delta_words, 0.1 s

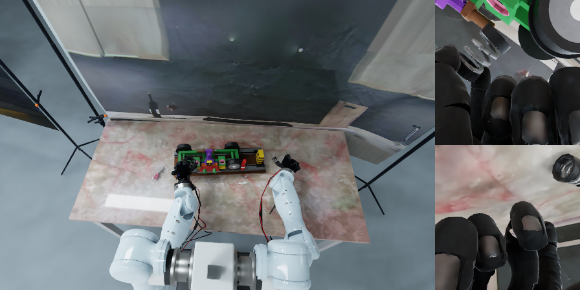R 373 1212 668, -33 71 62, -89 0 -46, 38, tips -37 -118 202, -11 -165 193, -6 -127 125, 12 -123 117, 18 -112 91. L -126 1069 592, 62 22 75, -75 -9 65, 22, tips -5 129 210, 9 150 196, 4 121 123, 13 120 110, 29 119 94. Camera 1274, 0 84 54, 100 0 0

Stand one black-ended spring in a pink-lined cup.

R tipaway 0 open 3t500500500i500500500m500500500 L right 10 down 12 away 20 tipaway 5 ccw 3 tipright 7 close 22t500500500i500500500l500500500
